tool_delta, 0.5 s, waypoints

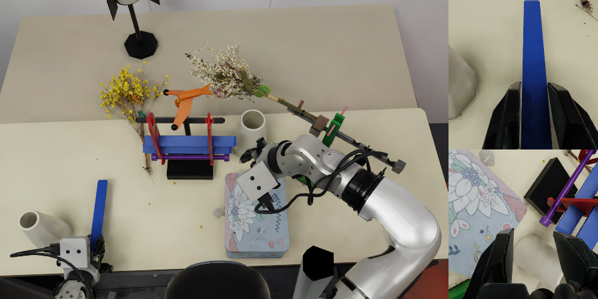R 41 702 319, -50 84 22, -55 -50 67, 33. L -281 822 212, -3 51 86, 100 0 3, 21. Camera 864, 0 89 46, 100 1 0

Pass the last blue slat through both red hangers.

R500500500500500500501 L534602498458540542479
